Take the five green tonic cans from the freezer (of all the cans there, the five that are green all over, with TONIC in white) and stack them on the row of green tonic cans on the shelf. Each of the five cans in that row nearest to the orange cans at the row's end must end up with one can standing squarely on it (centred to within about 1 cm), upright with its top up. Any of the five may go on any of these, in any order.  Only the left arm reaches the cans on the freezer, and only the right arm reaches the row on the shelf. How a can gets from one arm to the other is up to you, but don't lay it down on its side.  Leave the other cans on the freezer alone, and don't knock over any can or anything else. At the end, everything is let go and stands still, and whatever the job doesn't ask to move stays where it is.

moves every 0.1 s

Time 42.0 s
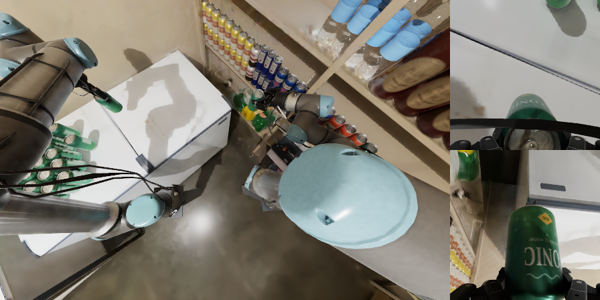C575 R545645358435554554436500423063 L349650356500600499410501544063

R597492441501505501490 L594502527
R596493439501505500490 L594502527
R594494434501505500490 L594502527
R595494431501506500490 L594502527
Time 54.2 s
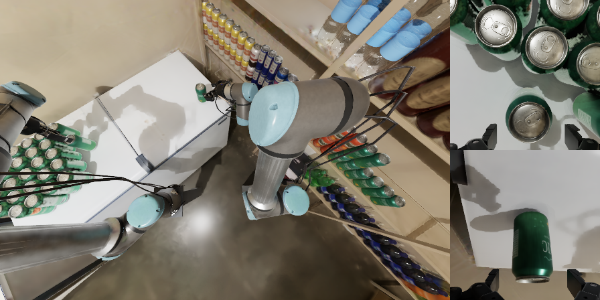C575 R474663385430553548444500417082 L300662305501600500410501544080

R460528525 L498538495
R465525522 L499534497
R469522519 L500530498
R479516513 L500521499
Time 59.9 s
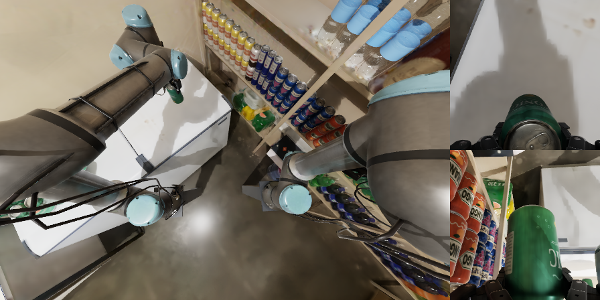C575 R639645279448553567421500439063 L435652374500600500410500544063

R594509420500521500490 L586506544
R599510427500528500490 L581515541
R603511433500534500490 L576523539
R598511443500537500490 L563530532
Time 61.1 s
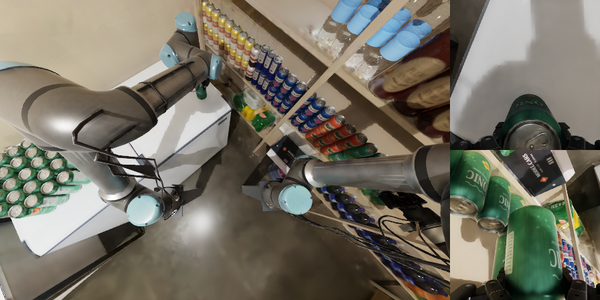C575 R685650250492553584401500490063 L465665390500600499410500544063

R502501499
hold
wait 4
R504500505 L499502500
R508501509 L499504500
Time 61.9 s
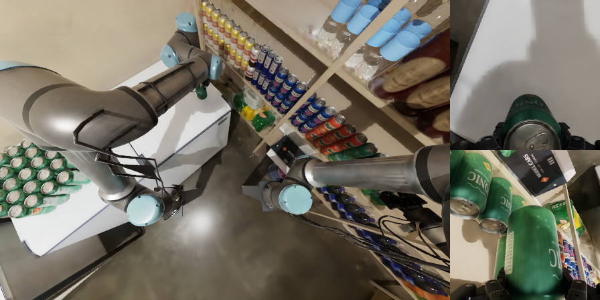C575 R686650250492553584400500490063 L466665390500600500410500544063

R521501522 L499507500
R533502534 L499510499
R540503543 L499513499
R545503550 L499514499
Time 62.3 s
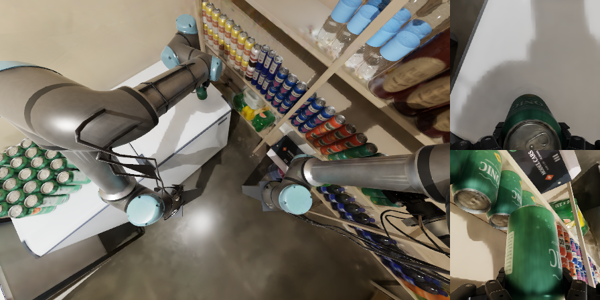C575 R692650256492553584400500490063 L466667390500600500410500544063

R539506545 L499515499
R532509540 L499515499
R522512528 L499514499
R514514519 L499513499
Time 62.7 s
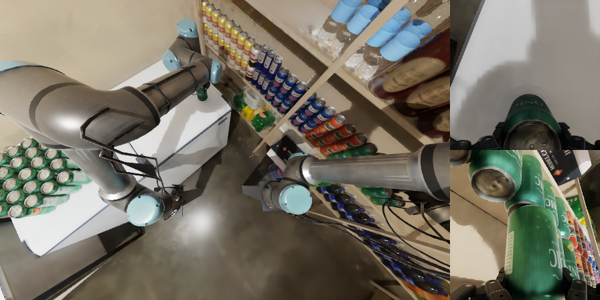C575 R700652266492553584400500490063 L466670390500600500410500544063

R508511511 L499510499
R504508506 L499507500
R501505503 L499505500
R500503502 L499503500
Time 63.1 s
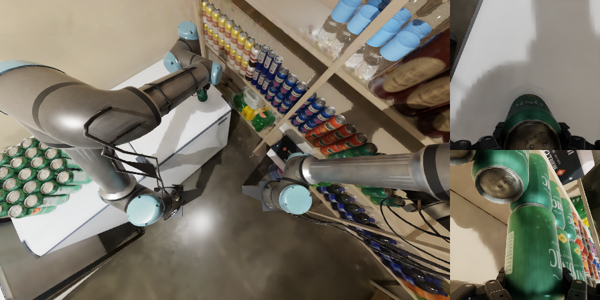C575 R702655267492553584400500490063 L466671390500600500410500544063

R499502501 L499503499
L499502499
hold
hold
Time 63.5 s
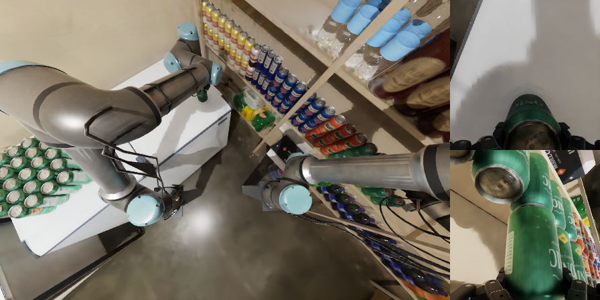C575 R702655268492553584400500490063 L466672390500600500410500545063

hold
hold
hold
R499500500500500500519 L500499500500500500517
R499500500500500500519 L501499500500500500517
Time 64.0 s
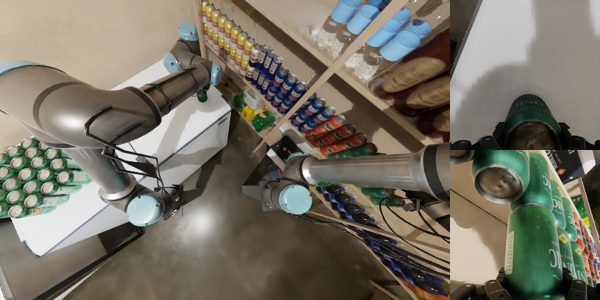C575 R702655268492553585400500490063 L465672390500600500410500544063

R499500500500500500519 L501499500500500500517
R499499499500500501519 L501499500500500500517
R499496494500500501518 L501496500500500500517
R501492489 L500492500
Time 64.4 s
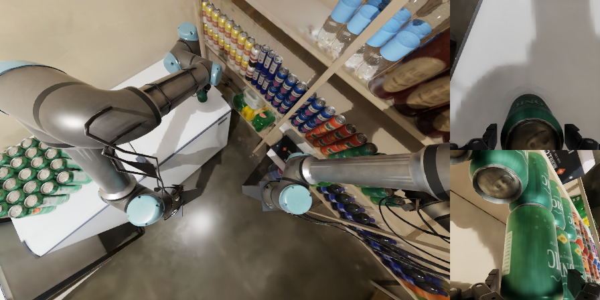C575 R702655268492553585400500490082 L465672390500600499410500544079

R503483473 L500481501
R504474459 L501471501
R500468447500497500500 L500455501
R496465440500495499500 L499443500
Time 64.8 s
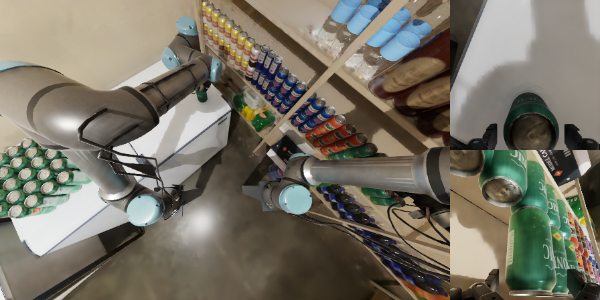C575 R702650260491553585401499490082 L465666390499600499410500544079

R477470442500487499500 L491437497
R460477446500479499500 L483435494
R435484452500469500500 L468443489
R416488456500461500500 L455453485
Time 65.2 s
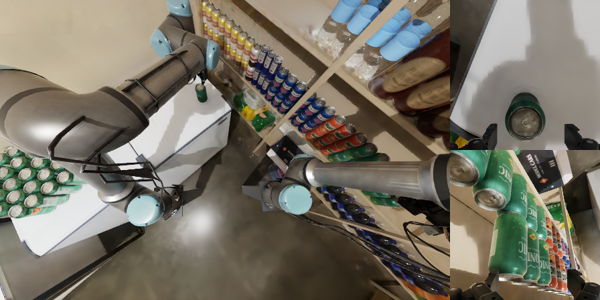C575 R694645247478553582403500475082 L462652389500600499410500544079

R403491475500460500500 L441467479
R396492493500462500500 L429479475
R398493520501469500500 L421489471
R401494544501476500500 L417495470
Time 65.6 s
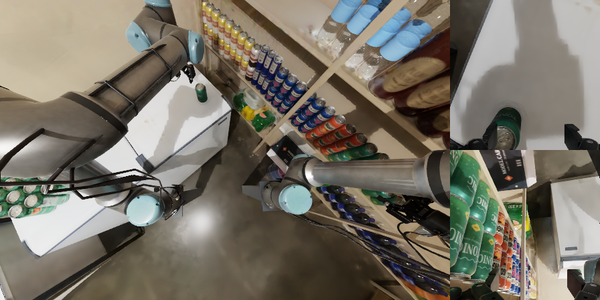C575 R670643244454553571416500446082 L446646384500600499410500544079

R407496562501483500500 L415498469
R412497575500489500500 L414499469
R416498582500492500500 L413500469
R418498586500494499500 L413500469
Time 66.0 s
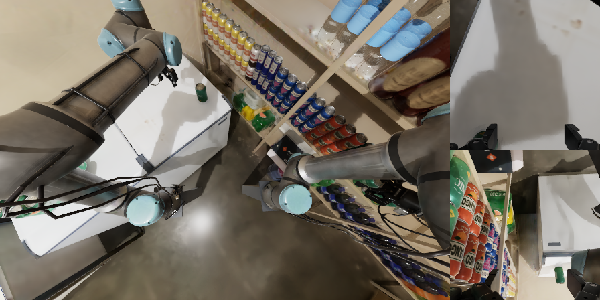C575 R649642261446553566422500437082 L426645377500600499410500544079

R419499588500495500500 L413500469
R419499588500495499500 L413500468
R419499588500495500500 L413500468
R419499588500495500500 L413501468
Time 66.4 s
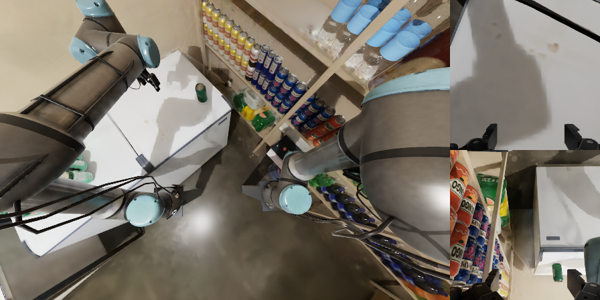C575 R630642283444553564425500434082 L405645369500600499410500544079

R419499588500495500500 L412501468
R419499588500495500500 L412501468
R419499588500495500500 L412500468
R418499587500495500500 L413500468
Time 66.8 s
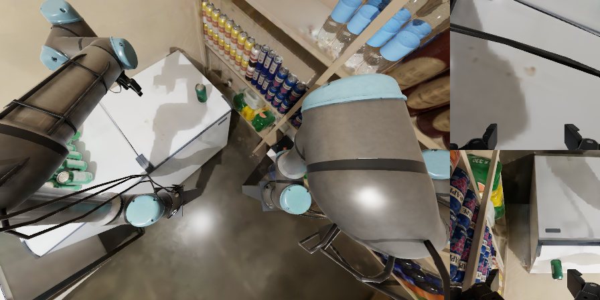C575 R611642305441553561428500431082 L384646362500600499410500544079

R416499586500495500500 L413500469
R414500584500495500500 L413500469
R411501581500495500500 L413500469
R409502578501495500500 L412501469
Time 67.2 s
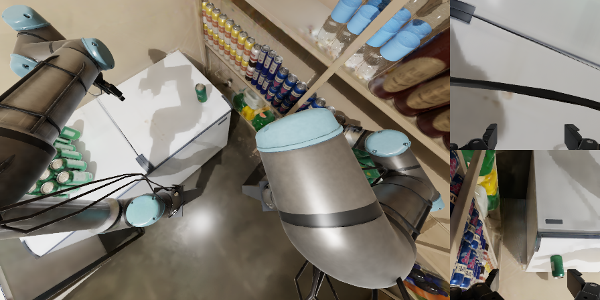C575 R592643325439553558431499428082 L363646355500600500410500544079

R405504574501495500500 L412501469
R403505571501495500500 L412501469
R402507565501495500500 L412501468
R402508561501495500500 L412501468
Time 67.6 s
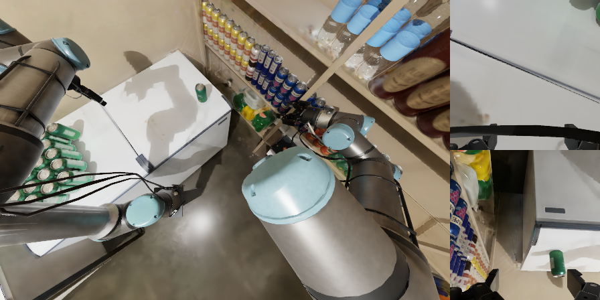C575 R570645343437554556434500425082 L342646348500600500410500544079

R401509555501495501500 L412501468
R400510551501495501500 L412501468
R397512548501496501500 L412501469
R393515546500496501500 L412501469
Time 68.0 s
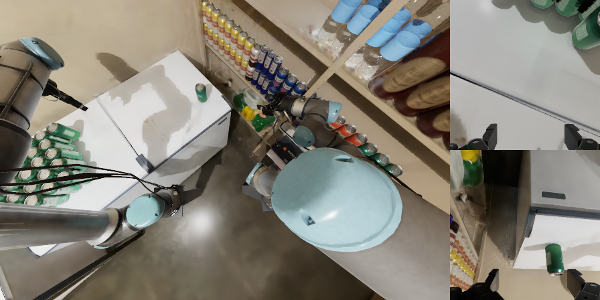C575 R547647356434553553437500423082 L321646340500600500410500544079

R391517543500496500500 L413502469
R389519542501496500500 L413502468
R388520540501496500500 L413508468
R387521539501496500500 L414513468
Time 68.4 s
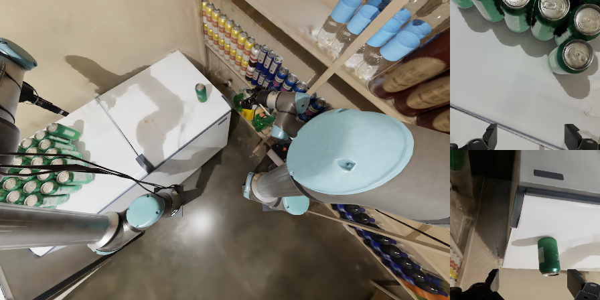C575 R521652367433554551440500420082 L300647333500600500410500544079

R388521539501496501500 L419521470
R388521539501496501500 L425527472
R398519535500496501500 L437530477
R407518532500496500500 L447531481
